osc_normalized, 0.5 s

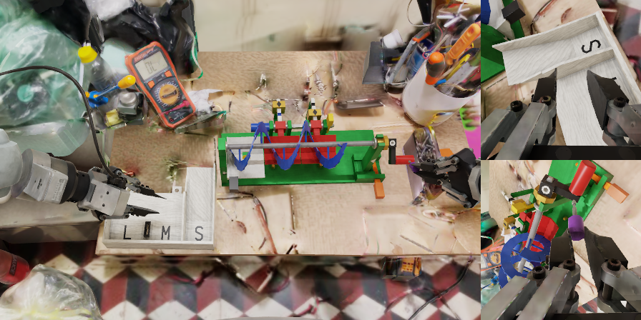R 414 -258 178, 51 38 -77, -67 -38 -63, 12. L 370 207 109, 7 -68 -73, -87 31 -38, 26. Camera 103 46 844, 44 1 -90, 1 -100 -1

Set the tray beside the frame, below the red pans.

[0.186, 0.069, 0.003, 0.331, 0.237, -0.220, 1.00, -0.166, 0.101, -0.160, 0.030, 0.379, 0.284, 0.46]
